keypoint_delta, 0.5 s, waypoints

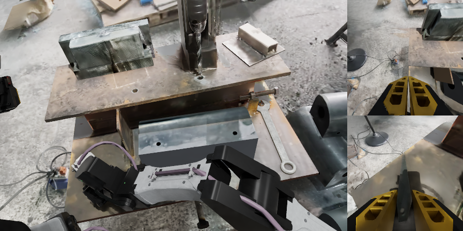R -297 652 333, -63 64 44, 60 4 80, 25. L -421 377 414, -15 72 68, 98 0 22, 0. Camera 685, -9 75 65, 99 12 0

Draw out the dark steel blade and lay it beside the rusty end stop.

R505525499491506486529503529 L500500500500500500500500500
